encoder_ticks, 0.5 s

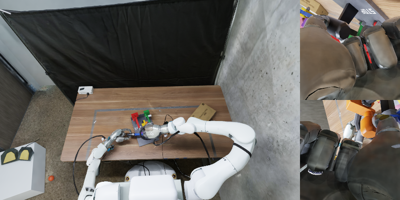R joints 78 -57 -145 -135 -64 10 -12, 418 5 280, 70 21 -69, 22 -97 -7, 22, tips -40 -149 230, -39 -181 233, -13 -144 130, 6 -146 130, 25 -150 123. L joints 64 33 4 -81 3 -39 -26, 464 157 92, 1 -89 -46, 100 -1 4, 21, tips -34 147 234, -35 177 234, -12 143 138, 9 144 134, 28 149 125. Camera -86 2 1391, 56 -1 -83, -4 -100 -2
2940,1405,401,507,1325,2164,1913,22,-40,-149,230,-39,-181,233,-13,-144,130,6,-146,130,25,-150,123,2777,2424,2094,1132,2084,1599,1755,21,-34,147,234,-35,177,234,-12,143,138,9,144,134,28,149,125

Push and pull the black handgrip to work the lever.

2940,1405,401,506,1325,2164,1913,0,-40,-148,230,-39,-181,233,-13,-144,130,6,-146,130,25,-150,123,2716,2429,2122,1202,2063,1557,1712,0,-34,147,234,-35,177,234,-12,143,138,9,144,134,28,149,125
